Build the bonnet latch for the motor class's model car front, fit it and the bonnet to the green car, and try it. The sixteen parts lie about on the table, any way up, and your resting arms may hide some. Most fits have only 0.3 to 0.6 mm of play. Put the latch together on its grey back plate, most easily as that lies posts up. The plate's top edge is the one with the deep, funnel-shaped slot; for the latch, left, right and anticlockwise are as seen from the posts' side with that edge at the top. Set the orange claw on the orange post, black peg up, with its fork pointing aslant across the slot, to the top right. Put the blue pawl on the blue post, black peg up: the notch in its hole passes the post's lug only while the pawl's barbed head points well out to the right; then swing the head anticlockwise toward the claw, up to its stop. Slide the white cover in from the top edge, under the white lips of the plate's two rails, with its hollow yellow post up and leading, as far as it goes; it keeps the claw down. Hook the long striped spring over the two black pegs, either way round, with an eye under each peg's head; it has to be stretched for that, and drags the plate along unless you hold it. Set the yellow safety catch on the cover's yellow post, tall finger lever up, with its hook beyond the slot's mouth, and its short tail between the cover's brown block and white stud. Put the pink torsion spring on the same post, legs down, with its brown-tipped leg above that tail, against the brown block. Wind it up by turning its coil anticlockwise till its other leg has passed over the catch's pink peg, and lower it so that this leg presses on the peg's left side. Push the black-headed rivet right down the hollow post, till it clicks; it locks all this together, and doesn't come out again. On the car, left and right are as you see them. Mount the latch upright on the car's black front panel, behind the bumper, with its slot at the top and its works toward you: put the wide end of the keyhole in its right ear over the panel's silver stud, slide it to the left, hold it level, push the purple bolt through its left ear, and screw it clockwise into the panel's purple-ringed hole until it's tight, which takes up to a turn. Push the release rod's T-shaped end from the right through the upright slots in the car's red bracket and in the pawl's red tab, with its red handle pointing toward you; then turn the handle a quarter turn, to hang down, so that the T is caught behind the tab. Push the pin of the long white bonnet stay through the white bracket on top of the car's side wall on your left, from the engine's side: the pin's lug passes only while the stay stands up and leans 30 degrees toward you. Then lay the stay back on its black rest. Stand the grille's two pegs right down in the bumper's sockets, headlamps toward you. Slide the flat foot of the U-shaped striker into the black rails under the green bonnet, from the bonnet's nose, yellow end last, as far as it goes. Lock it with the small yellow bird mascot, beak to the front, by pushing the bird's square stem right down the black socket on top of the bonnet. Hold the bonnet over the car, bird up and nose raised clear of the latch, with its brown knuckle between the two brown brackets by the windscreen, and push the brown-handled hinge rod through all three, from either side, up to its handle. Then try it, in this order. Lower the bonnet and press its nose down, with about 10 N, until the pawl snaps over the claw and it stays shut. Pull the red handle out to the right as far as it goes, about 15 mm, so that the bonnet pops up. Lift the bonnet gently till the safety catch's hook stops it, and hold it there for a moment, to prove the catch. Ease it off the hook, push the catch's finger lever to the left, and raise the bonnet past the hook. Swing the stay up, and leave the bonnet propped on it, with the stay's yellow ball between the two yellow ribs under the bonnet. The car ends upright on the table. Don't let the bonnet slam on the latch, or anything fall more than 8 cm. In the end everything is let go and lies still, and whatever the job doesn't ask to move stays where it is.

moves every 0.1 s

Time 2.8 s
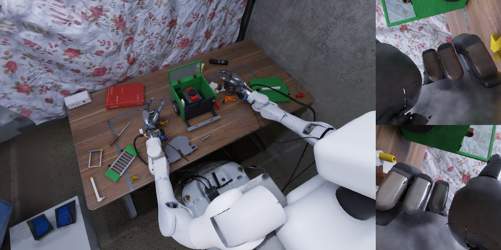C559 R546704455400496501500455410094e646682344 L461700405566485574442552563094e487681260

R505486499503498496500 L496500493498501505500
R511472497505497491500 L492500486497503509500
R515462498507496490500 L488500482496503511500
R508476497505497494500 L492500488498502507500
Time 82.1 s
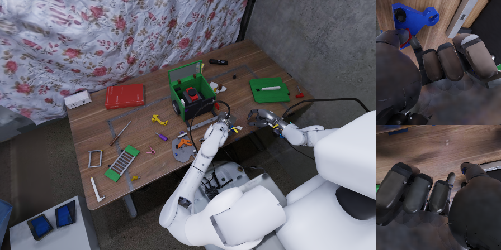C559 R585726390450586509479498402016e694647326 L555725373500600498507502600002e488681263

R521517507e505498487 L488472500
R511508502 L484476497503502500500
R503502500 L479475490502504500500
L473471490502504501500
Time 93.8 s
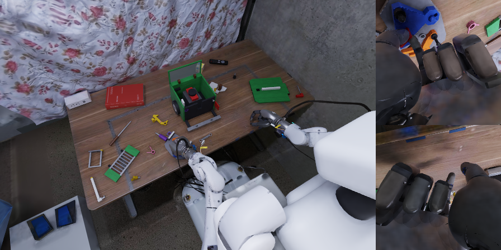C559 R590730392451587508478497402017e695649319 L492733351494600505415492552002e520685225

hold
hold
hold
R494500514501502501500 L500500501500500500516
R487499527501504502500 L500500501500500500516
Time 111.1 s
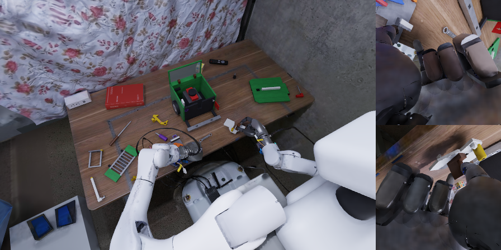C559 R571728384442574536445497417017e669680291 L501731339473587541587503549034e462649242

R497509495501500499490e487503477
R500511493500501499490
R500509495500501498490
R499505496
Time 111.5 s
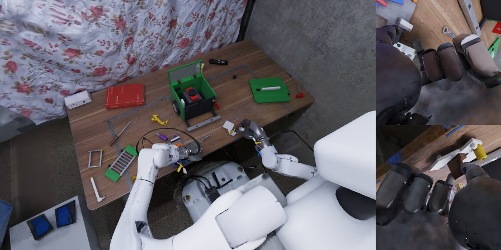C559 R571731382444575536444498417017e666681286 L501731339473587541587503549034e462649242

R499505498e493500489
R500506500e493500487
R502507499
R502504499
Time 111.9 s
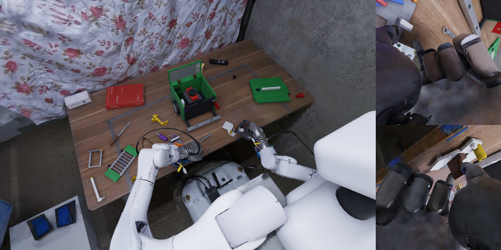C559 R570733382444574536444499417017e664681283 L501731339473587541587503549034e462649242

R501502499
R501502499
R501502499
R501502499
R501501499
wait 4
R501501499500500500519
R501501500500500500519
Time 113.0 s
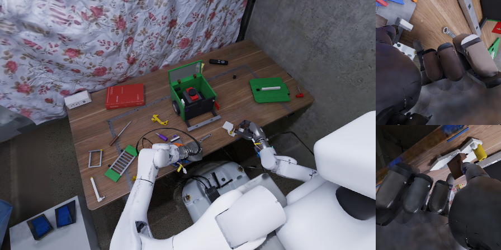C559 R571733381444574537444499417024e664681283 L501731339473587541587503549034e462649242

R500501500500500500513
hold
R499498501
R499498501
R499498501
R499498501
R499498501
R499498501
R499498501
R499498501
hold
R507487496500498500500
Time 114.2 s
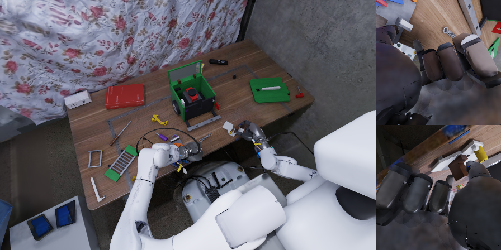C559 R571732381444574536444499417031e665680283 L501731339473587541587503549034e462649242

R515476491500497500500
R513477494500490500500
R506483498499483500500
R504486504500481500500
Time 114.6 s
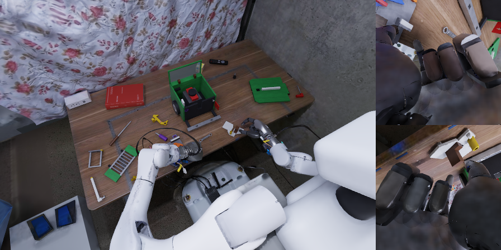C559 R574725379438574525459497409031e678672287 L501731339473587541587503549034e462649242

R503489506501481500500
R503493507501481500500
R503494507501480499500
R504496507500480499500
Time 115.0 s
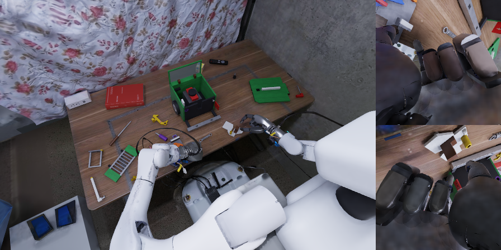C559 R573722380432573506487496401031e690661300 L501731339473587541587503549034e462649242

R504496508500481499500
R504498509501481499500
R503499508501481500500
R503500508500481500500
